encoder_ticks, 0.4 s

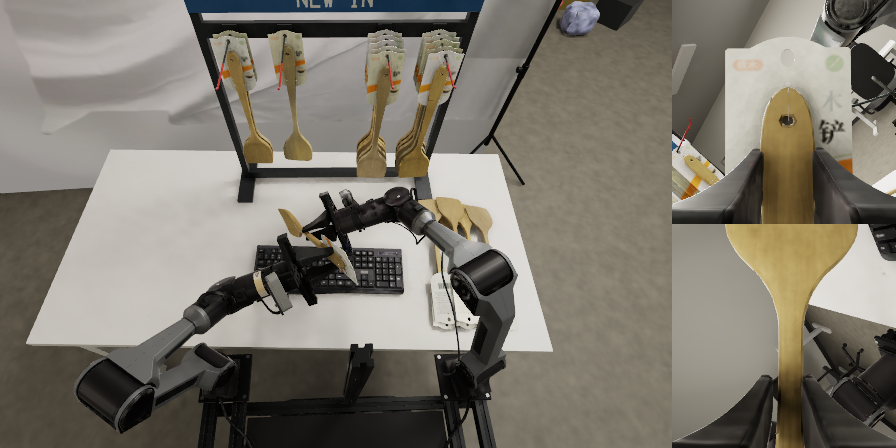R joints 20 109 -79 79 64 17, 285 84 250, -15 93 -34, -52 -37 -77, 15. L joints -30 62 -23 50 -65 12, 164 33 357, 25 -93 25, -53 -35 -77, 27. Camera -146 24 1016, 51 0 -86, 0 -100 0
2272,3294,1147,2951,2777,2236,15,1701,2757,1781,2615,1308,2187,27

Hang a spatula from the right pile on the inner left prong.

2272,3294,1147,2952,2777,2236,65,1700,2755,1781,2616,1308,2184,0
